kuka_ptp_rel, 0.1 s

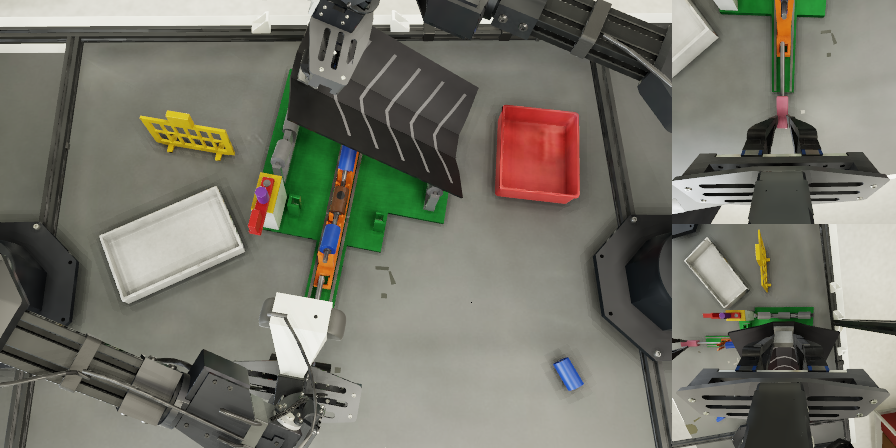R joints -28 25 -24 4 70 -17, 244 19 199, 8 34 -94, 98 -21 1, 32. L joints -25 26 3 22 68 -113, -108 44 47, 35 -7 -93, -19 -98 0, 20. Camera -146 -1 780, 30 0 -95, -1 -100 0

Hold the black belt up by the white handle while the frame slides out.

R: GRIP(0.0)
L: PTP_REL {A1 -0.82, A2 0.21, A3 -0.38, A4 -0.15, A5 0.39, A6 -0.50}
L: GRIP(0.0)
